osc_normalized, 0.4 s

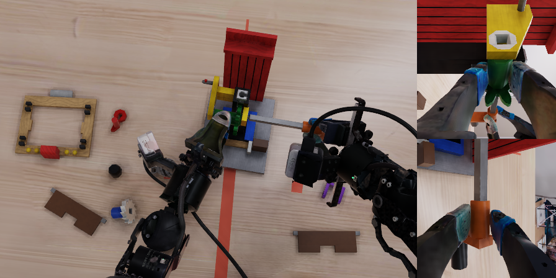R 349 -122 124, 64 46 -61, 71 -7 70, 16. L 355 11 121, 93 -37 0, 0 0 100, 18. Camera 45 9 909, 33 3 -94, 9 -100 0

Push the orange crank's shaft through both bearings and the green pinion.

[0.000, 0.000, 0.000, 0.000, 0.000, 0.000, 1.00, 0.038, -0.004, -0.005, 0.000, 0.000, 0.000, 1.00]
